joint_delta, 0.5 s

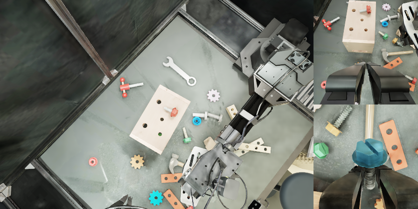R joints 1 40 -41 6 94 -113, -28 57 141, -13 -6 -99, -44 90 0, 10. L joints 10 -45 35 6 59 -4, 75 210 306, 18 -65 -74, -96 -27 1, 0. Camera 115 62 807, 12 -13 -98, -74 -67 0

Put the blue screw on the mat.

R559565462500463554490
